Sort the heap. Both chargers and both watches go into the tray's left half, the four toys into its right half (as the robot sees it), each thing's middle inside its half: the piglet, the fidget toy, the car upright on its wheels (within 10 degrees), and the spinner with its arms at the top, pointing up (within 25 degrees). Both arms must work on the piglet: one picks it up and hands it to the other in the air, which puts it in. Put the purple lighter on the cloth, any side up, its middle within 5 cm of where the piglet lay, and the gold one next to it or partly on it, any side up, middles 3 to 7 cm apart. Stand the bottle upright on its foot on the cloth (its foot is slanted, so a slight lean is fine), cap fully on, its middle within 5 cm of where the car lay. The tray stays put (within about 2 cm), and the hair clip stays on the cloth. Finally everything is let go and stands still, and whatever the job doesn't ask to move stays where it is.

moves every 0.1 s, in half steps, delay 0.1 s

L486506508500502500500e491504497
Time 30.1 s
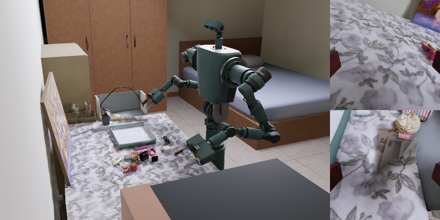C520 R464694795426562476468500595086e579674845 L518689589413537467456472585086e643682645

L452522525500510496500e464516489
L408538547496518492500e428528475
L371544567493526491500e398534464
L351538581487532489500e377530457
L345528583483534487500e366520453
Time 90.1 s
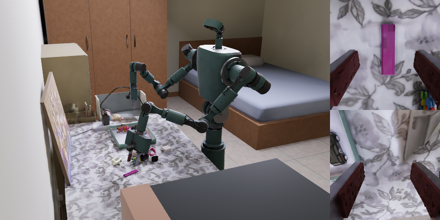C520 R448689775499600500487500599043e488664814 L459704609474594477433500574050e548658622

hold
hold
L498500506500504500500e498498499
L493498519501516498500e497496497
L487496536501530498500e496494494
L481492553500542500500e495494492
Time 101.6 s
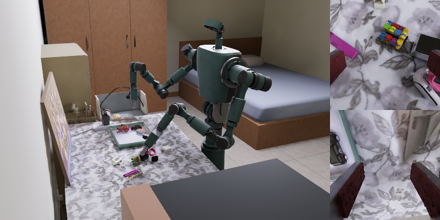C520 R448689775499600500487500599043e488664814 L475699634445583508531511594076e574674602

L562486574500544511500e543516486
L539492544500526506500e526508493
L515498516499510502500e510502497
L503500503
hold
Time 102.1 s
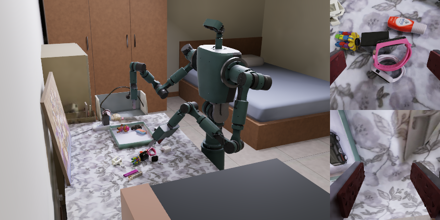C520 R448689775499600500487500599043e488664814 L486697648444580523555515582076e582677600

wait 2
L499512502498498499500
L496522505499498497500
L493526506500496496500
L493524506500496496500
L493524506497496497500
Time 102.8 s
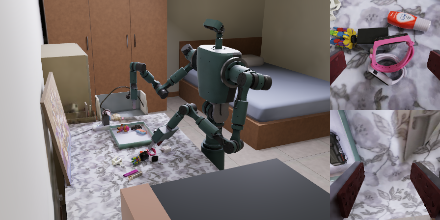C520 R448689775499600500487500599043e488664814 L485701648445581521554515583076e581677602

L493524506497496497500
L494524504
L492520504e506510519
L495514502e506510519
L497514503
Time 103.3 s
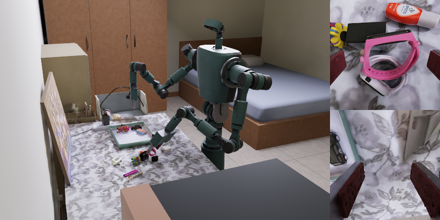C520 R448689775499600500487500599043e488664814 L483707650447582519553515584076e581679605

L497516501
L496516500
L497510501
L497508501
L497508501
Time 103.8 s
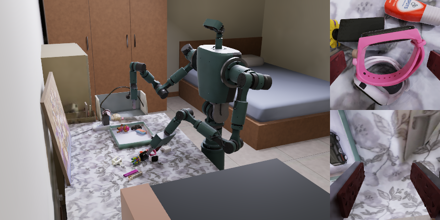C520 R448689775499600500487500599043e488664814 L483710650447582519553515584076e582680606

L498504499500500500464
L500502500500500500464
L500500500500500500477
L500500500500500500484
L500500500500500500485
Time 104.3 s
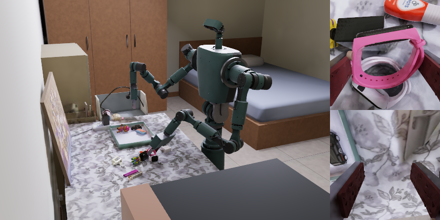C520 R448689775499600500487500599043e488664814 L482711650447582519553515584055e582680607

L500500500500500500485
L500488500
L500476500
L500472500
L498472499
L498484499
L499494502e498502510
